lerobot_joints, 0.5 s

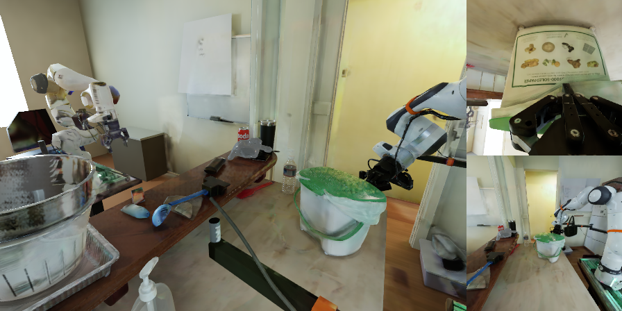R joints -39 13 -21 -117 49 90 -140, 397 -290 164, 39 72 -57, -87 49 2, 0. Camera 259 590 580, 61 -72 -34, -76 -65 0
{"j1.pos": -38.9, "j2.pos": 13.3, "j3.pos": -21.2, "j4.pos": -116.8, "j5.pos": 48.7, "j6.pos": 89.5, "j7.pos": -140.1, "grip.pos": 0}

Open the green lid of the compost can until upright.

{"j1.pos": -38.8, "j2.pos": 12.7, "j3.pos": -21.1, "j4.pos": -117.2, "j5.pos": 48.6, "j6.pos": 89.7, "j7.pos": -140.3, "grip.pos": 0}
